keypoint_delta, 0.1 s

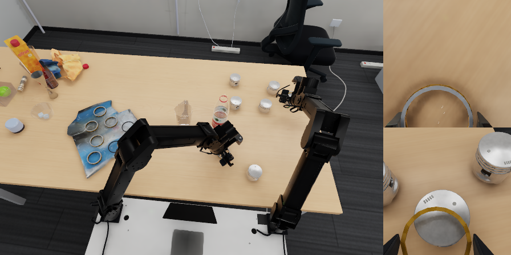R 484 806 683, 21 69 69, 96 0 -29, 58. L 138 848 416, 37 91 21, 49 0 -87, 58. Camera 867, 1 84 54, 100 -1 0

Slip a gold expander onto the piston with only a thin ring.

R503502503517497500492496506 L501506499493499510506500489
